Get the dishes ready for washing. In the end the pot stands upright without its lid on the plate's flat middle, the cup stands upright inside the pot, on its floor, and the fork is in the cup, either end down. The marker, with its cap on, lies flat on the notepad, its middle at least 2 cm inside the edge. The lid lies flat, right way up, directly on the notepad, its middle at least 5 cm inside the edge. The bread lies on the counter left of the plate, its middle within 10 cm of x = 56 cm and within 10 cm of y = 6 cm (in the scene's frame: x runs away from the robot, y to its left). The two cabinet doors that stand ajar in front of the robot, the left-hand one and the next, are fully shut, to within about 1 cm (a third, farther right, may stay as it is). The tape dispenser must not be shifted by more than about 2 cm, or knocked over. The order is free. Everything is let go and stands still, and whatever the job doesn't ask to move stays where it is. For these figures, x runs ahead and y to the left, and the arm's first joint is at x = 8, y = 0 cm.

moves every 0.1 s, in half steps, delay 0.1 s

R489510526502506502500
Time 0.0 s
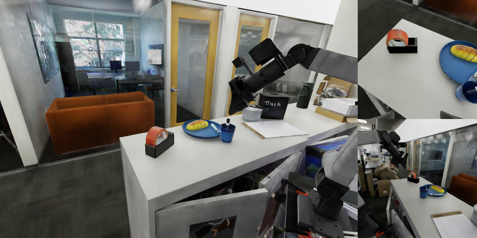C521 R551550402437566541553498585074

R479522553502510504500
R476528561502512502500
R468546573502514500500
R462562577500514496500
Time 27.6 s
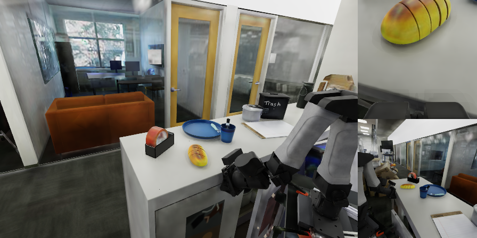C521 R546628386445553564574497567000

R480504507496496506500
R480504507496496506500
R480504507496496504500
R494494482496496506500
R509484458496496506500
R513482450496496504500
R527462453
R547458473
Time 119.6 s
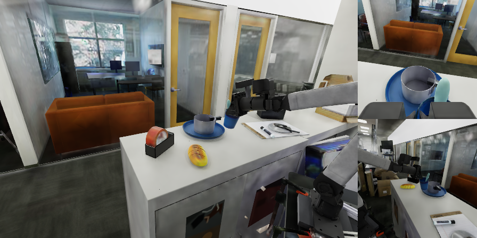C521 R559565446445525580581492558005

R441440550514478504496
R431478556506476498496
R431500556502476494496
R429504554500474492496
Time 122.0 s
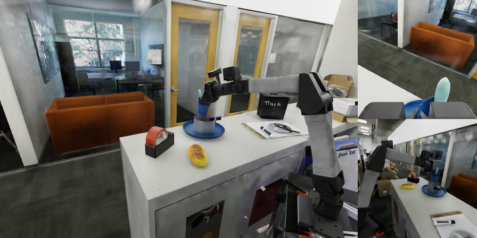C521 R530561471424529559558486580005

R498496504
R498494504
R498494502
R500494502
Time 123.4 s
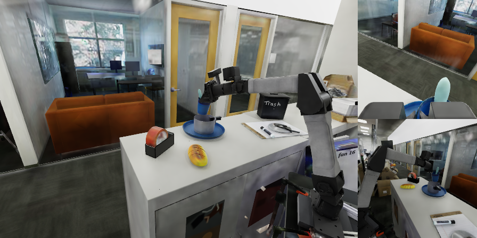C521 R529561472424528559557486581005

R490582504486500490496
R490582500486500490496
R492574498488498490496
R494572496488500492496
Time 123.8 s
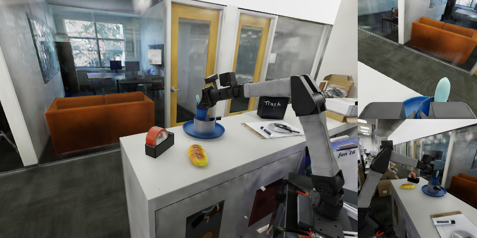C521 R528570474425533558557488581005

R494564494488500492496
R496560494490500492496
R496558494490500492496
R498548492490500494496
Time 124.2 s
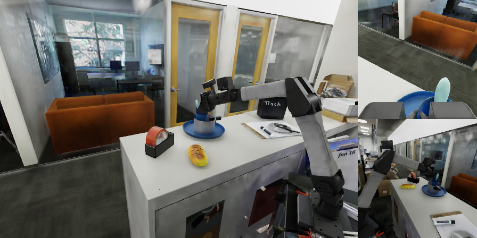C521 R527577475426537556557489582005

R498544492492500494496
R498540490492500494496
R498542490492500494496
R498546490492500494496
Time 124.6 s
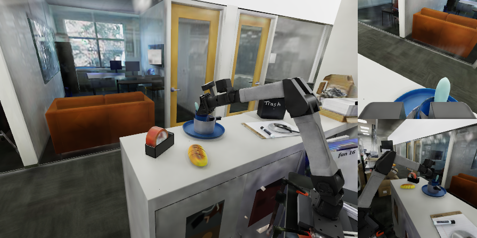C521 R527580475426538556557490582005

R498548492492500494496
R498544490492500494496
R500540490492500494496
R500534488492500494496
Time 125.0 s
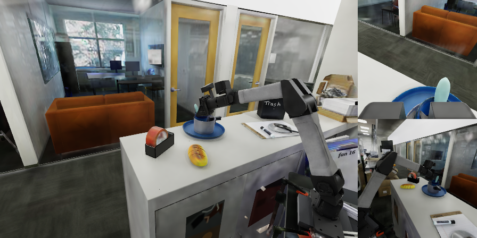C521 R527582475427540555557490582005

R500530488494500496496
R500530488494500496496
R500530488494500496496
R502528490494500496496
R502522494496500496496
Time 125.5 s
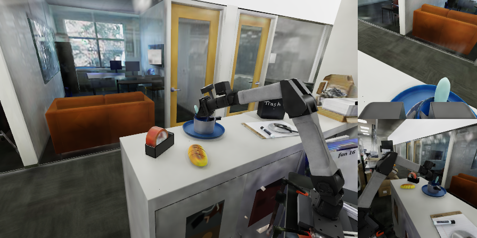C521 R527584475427541555556491582005

R500512496
R500506498
hold
hold
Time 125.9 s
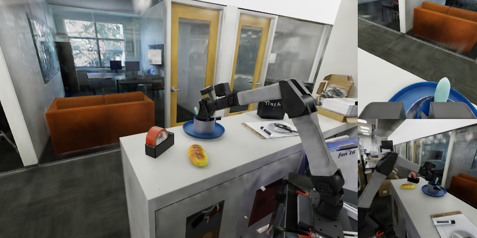C521 R528586475427542554556491582005

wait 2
R500502498498500500514
R500502498498500500507
R500502498498500500506
R500502498498500500493
R502502498498500500506
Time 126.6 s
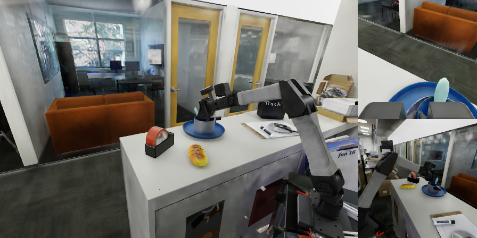C521 R528586475427542554556491582009

hold
hold
hold
hold
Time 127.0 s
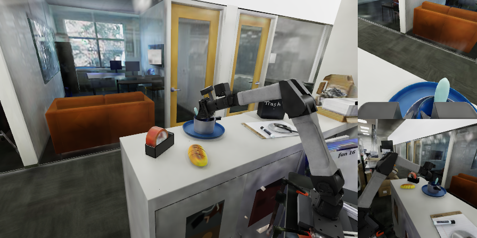C521 R528586475427542554556491582011

hold
R504468496504500502500
R506436492510500506500
R510396486516500512500
R514358482520500515500
R529352463522500517500
R537364453522500515500
R541396449516500512500
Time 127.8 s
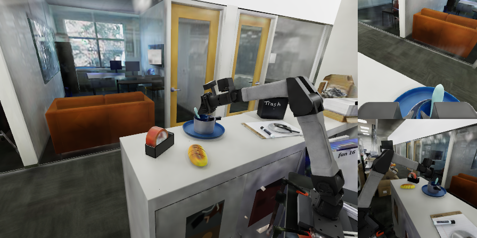C521 R530576471426537556557490582011

R531420463514500512500
R525438473512500510500
R523446477512500508500
R521442479512500510500
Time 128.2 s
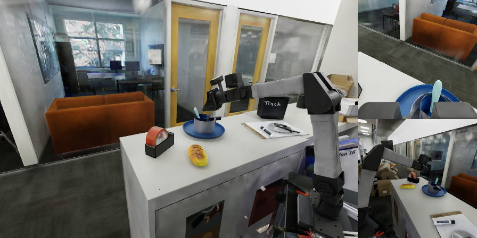C521 R534571465426535557557489582011

R518436482514500512500
R516430484516500512500
R514430484516500512500
R516432486516500512500
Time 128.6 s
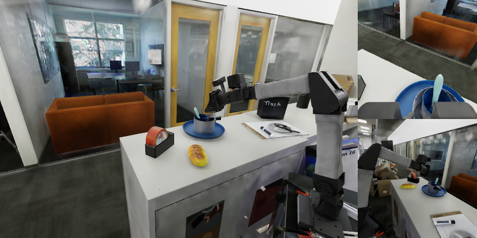C521 R537571462426536557557489582011

R516434488514500512500
R512438492514500510540
R506440496514500510540
R506442496514500510527
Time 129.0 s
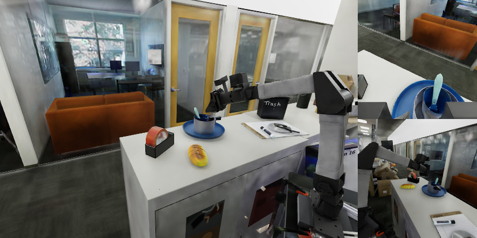C521 R538569460425535557557489581035

R506444498512500510505
R506444498512500510500
R506442498514500510500
R504446498512500510500
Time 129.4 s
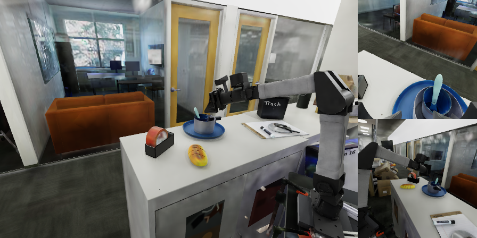C521 R538568460425534557557488581051

R502462500510500508500
R500486502
R500506502
R502516500
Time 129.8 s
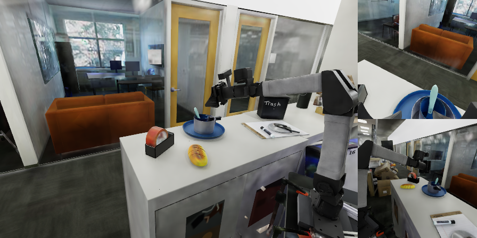C521 R538560460424526559558485580051

R502514500
R500512502
R500510502
R500510502
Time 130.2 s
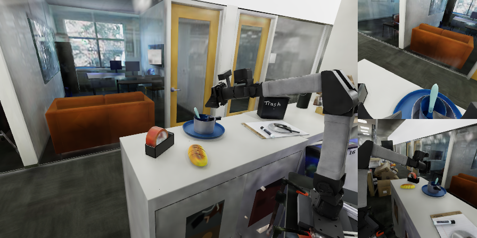C521 R538561460424526559557486581051

R500508502
R500508502
R500508500
R500508500
R500508500
R500508500
R500508500
R500508500
R500508500
R500508500
R500508500
R500508500
R500506500
R500506500
R500506500
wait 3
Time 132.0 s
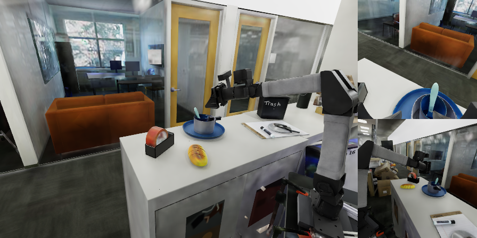C521 R538562460424527559557486581051

hold
hold
hold
hold
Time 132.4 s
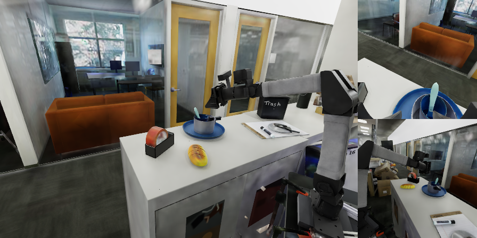C521 R538562460424527559557486581051

hold
hold
hold
hold
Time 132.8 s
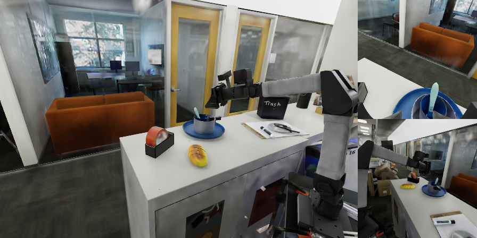C521 R538562460424527559557486581051

hold
hold
hold
hold
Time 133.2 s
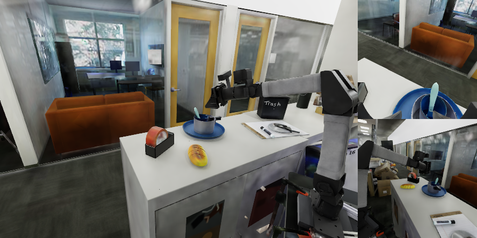C521 R538562460424527559557486581051

done
